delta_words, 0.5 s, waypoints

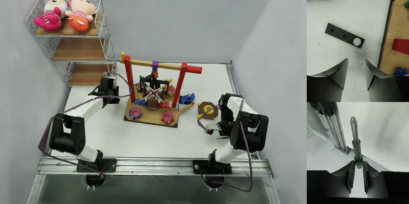R 463 876 307, 24 85 -48, -6 50 86, 16. L -218 870 530, 1 78 63, 100 -1 -1, 38. Camera 953, 2 86 51, 100 -3 0

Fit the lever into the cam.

R right 1 down 8 away 100 tipaway 28 cw 1 tipleft 1 close 16 L right 0 tipaway 0
